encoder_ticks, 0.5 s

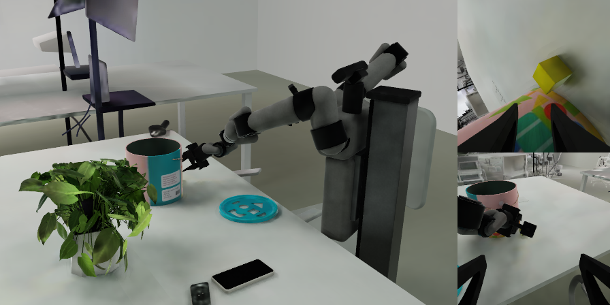R joints -21 126 -45 -145 80 -39 -18, 402 -224 254, 78 61 -15, 62 -79 -1, 89. L joints -67 1 -81 -55 11 54 -6, 641 45 71, 75 20 -63, -64 -2 -77, 30. Camera -660 1527 845, 55 -76 -34, -81 -59 0
1804,3482,1536,398,2953,1600,1842,89,1285,2055,1122,1424,2178,2663,1979,30

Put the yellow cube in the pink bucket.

1804,3482,1536,398,2953,1600,1842,89,1318,2013,1143,1515,2130,2611,1956,0
